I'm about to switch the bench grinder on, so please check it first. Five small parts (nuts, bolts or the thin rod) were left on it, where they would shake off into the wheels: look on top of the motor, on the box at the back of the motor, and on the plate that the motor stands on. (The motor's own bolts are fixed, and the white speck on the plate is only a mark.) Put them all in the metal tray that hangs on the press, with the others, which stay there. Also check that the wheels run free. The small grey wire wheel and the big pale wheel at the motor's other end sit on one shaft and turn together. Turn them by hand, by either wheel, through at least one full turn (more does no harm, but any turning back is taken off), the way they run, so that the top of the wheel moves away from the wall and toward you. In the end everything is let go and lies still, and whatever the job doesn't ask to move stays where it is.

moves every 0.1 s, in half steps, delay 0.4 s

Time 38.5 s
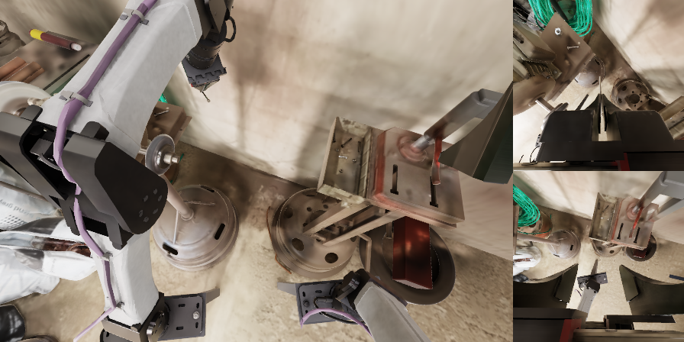C562 R576547284511566574599497488087 L478585359466576555589507545002

L728584457500558492498
L735592429499562490498
L751606406499564490498
L684582424497550491498
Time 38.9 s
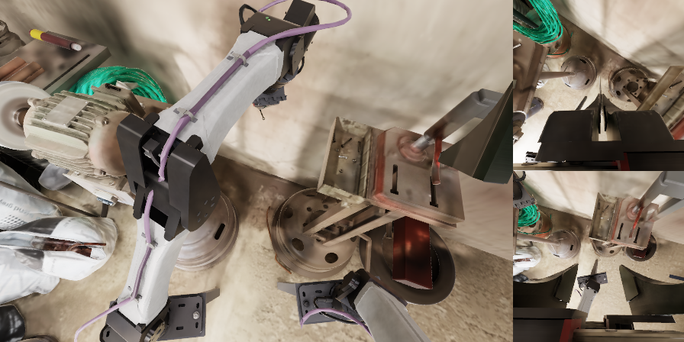C562 R576547284511566574599497488087 L514600357483578560598508518002

L666574417497548491498
L637556424499542490498
L620550438502536490498
L595546447499530493498
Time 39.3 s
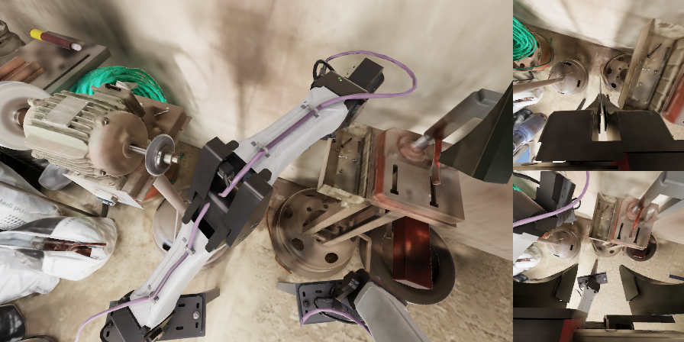C562 R576547284511566574599497488087 L551616342501580561599508488002

L563530465497522494498
L534510493499514493498
L517500509499508493498
L511500515499508493498
